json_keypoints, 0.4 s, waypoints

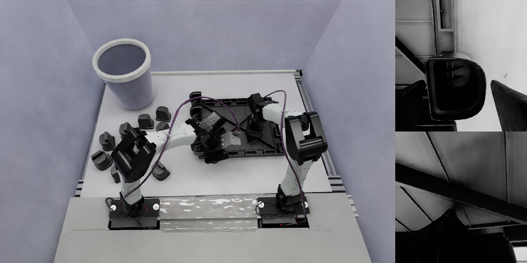R 313 -209 17, 11 4 -99, -30 -95 -7, 0. L 219 -34 77, 0 -51 -86, -100 -3 2, 86. Camera -169 45 960, 49 0 -87, -2 -100 -1
{"right": {"points": [300.3, -213.3, 136.3, 316.4, -199.1, 17.8, 310.4, -218.1, 16.4]}, "left": {"points": [219.5, 27.9, 180.2, 166.3, -35.2, 78.2, 272.0, -32.5, 76.3]}}

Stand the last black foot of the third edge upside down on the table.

{"right": {"points": [293.3, -216.9, 112.8, 301.4, -208.3, -7.1, 295.6, -227.5, -7.2]}, "left": {"points": [218.7, 23.9, 177.4, 168.0, -41.5, 75.6, 274.1, -37.2, 75.3]}}
